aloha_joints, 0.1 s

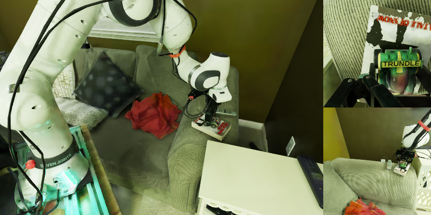R joints -1 42 -2 -104 2 150 58, 654 -28 -13, 5 1 -100, 89 46 5, 65. Camera 93 -498 565, 41 70 -58, 86 -52 -2
[-0.014, 0.730, -0.038, -1.823, 0.043, 2.622, 1.020, 0.74]

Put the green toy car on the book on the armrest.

[-0.011, 0.740, -0.039, -1.817, 0.041, 2.627, 1.021, 0.27]
